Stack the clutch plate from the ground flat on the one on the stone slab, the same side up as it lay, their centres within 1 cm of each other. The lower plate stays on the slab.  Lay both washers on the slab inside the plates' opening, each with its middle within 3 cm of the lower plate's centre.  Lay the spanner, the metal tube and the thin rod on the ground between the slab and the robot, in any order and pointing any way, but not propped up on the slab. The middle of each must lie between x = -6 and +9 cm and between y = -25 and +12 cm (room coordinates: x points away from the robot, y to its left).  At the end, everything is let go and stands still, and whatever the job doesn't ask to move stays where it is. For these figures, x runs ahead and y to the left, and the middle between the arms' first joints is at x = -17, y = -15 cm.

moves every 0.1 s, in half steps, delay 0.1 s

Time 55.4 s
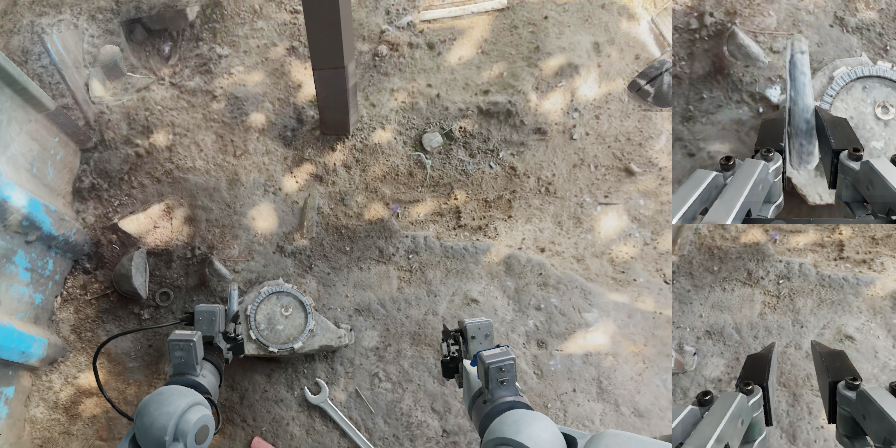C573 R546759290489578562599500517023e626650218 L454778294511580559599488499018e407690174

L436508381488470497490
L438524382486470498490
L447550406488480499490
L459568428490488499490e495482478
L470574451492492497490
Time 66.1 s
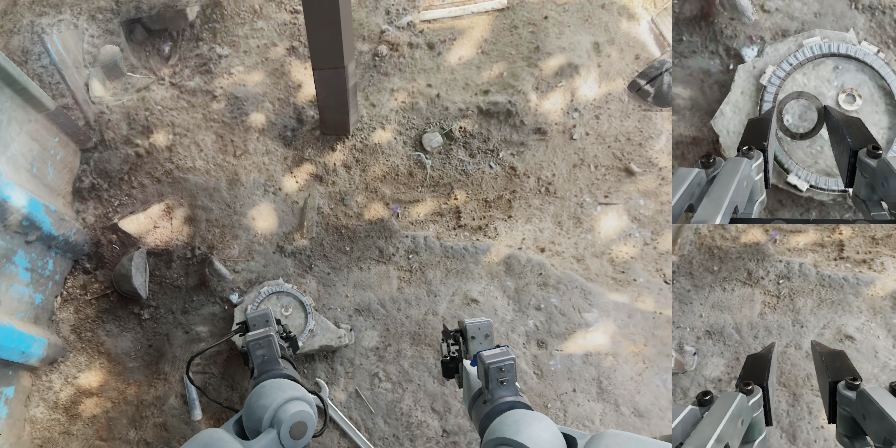C573 R546759290489578562599500517023e626650218 L471784293486584552596500527031e415699197

L519526506494504497490
L502516504
L498504504e495500513
L501496506e493498511
L497496506
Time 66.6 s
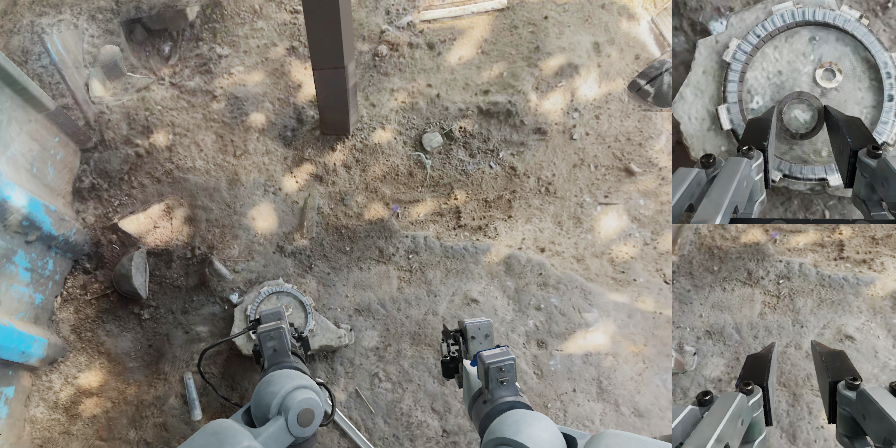C573 R546759290489578562599500517023e626650218 L475789293489587547597499524031e418700200

L497496506
L498496504
L496496504
L497496506
L497496506
L499496506
L498496504
L496496504
L496496504
L499496506
L499496506
L498496504
L498496504
L498496504
L498496504
L498496504
L498496504
L498498504
L498498504
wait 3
L498500500500500500514
L498500500500500500513
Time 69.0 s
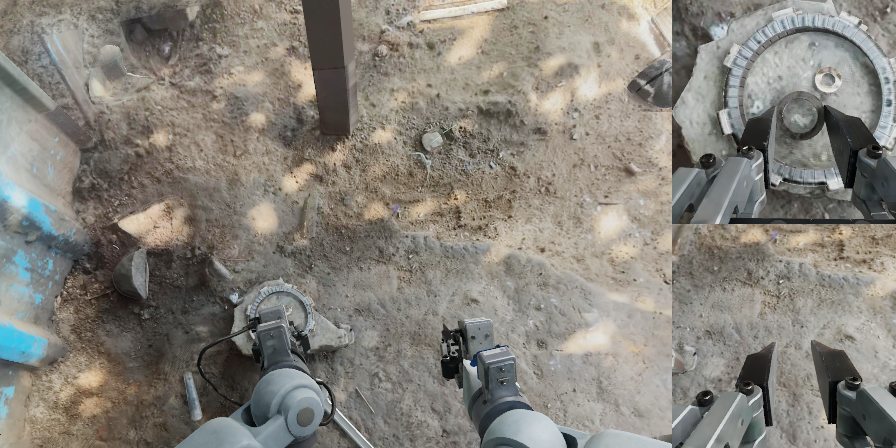C573 R546759290489578562599500517023e626650218 L475789293489587548597499524032e417700201

L498500500500500500511
hold
hold
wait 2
L500486500
L500472502
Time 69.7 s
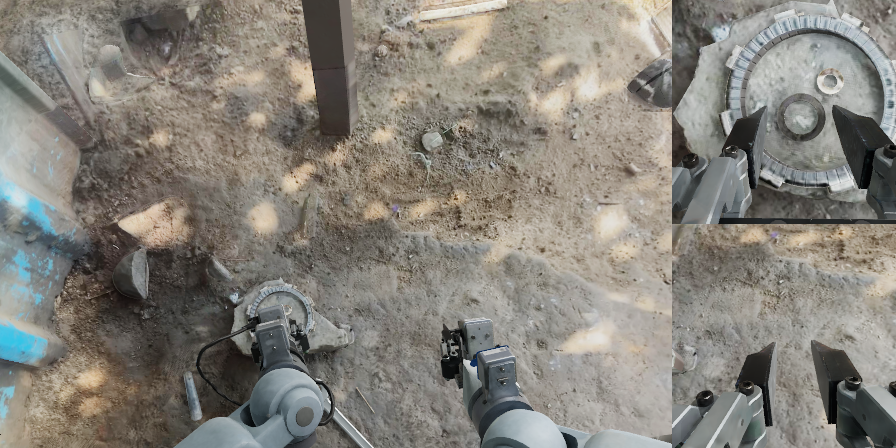C573 R546759290489578562599500517023e626650218 L474788293489587548597499525043e417700201

L498454504504500502500
L498444504506500501500
L498440502506500501500
L498438502508500501500
L500446502506500501500
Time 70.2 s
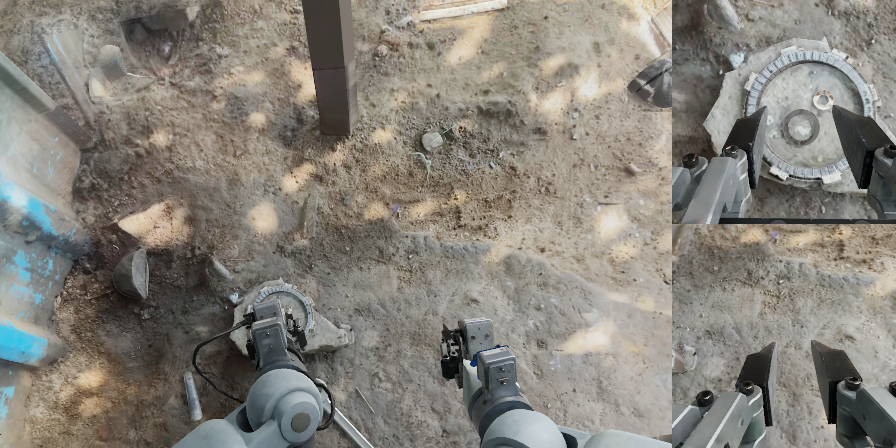C573 R546759290489578562599500517023e626650218 L473776295487585551597499525043e415700199

L500456500
L502474502
L500492500
hold
hold
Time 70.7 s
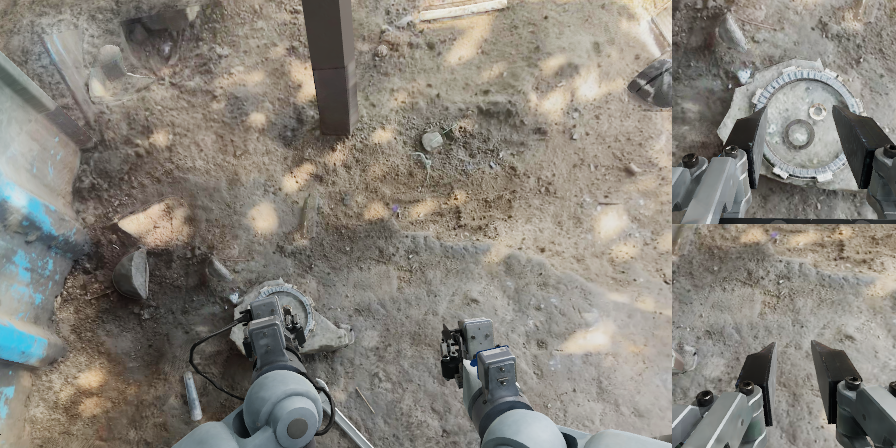C573 R546759290489578562599500517023e626650218 L473768295487584553597499525043e414699198

hold
hold
hold
hold
hold
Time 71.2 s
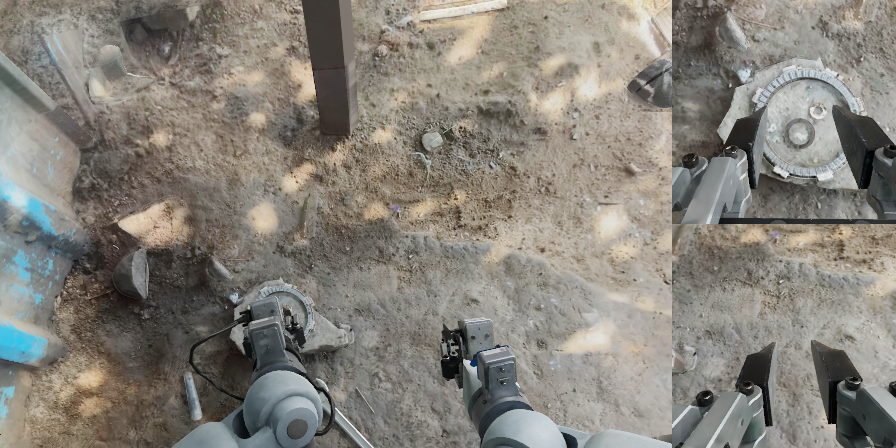C573 R546759290489578562599500517023e626650218 L473769295487584553597499525043e414699198

hold
hold
hold
hold
hold
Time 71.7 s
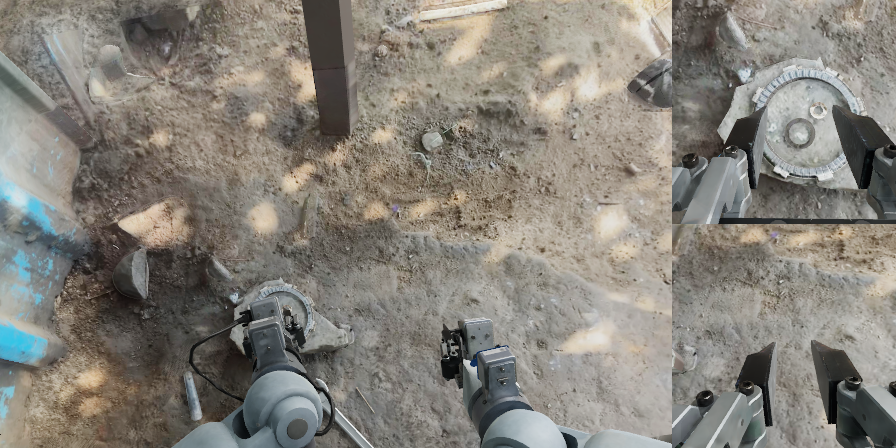C573 R546759290489578562599500517023e626650218 L473769295487584553597499525043e414699198

done
